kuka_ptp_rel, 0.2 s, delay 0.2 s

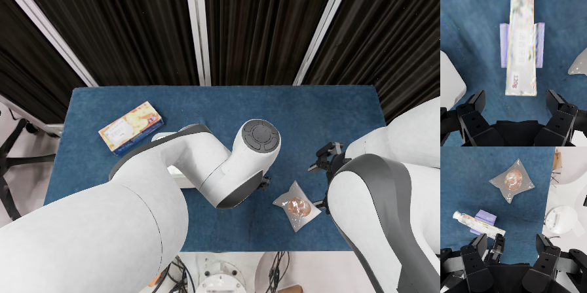R joints 2 -37 -1 -151 13 113 38, 344 -194 308, -1 20 -98, -100 -7 0, 66. L joints -4 6 -33 -138 9 142 -67, 395 -40 130, 1 3 -100, -37 -93 -3, 80. Camera 204 10 864, 37 2 -93, 5 -100 0

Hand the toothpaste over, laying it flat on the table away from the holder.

L: PTP_REL {A1 -0.71, A2 1.22, A3 0.85, A4 0.24, A5 1.28, A6 0.65, A7 -0.88}
L: GRIP(80.0)
